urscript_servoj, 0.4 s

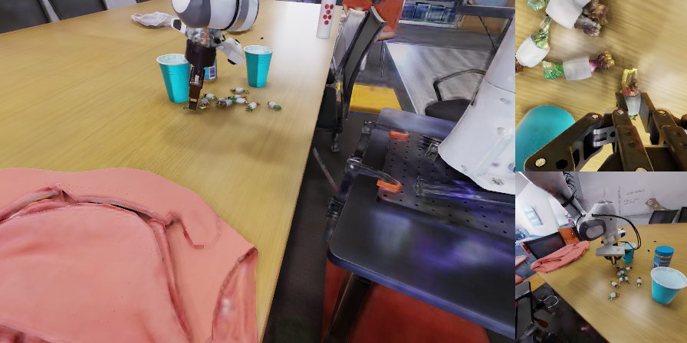R joints -3 46 0 -107 23 161 -57, 660 -42 27, 18 11 -98, -52 86 0, 18. Camera 189 584 378, 31 -74 -60, -90 -43 5
servoj([-0.0609, 0.7967, -0.0085, -1.8613, 0.3927, 2.8126, -0.9899])
rq_move(202)

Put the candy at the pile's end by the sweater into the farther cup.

servoj([0.0980, 0.5258, -0.1747, -2.0391, 0.3798, 2.7320, -0.6611])
rq_move(254)
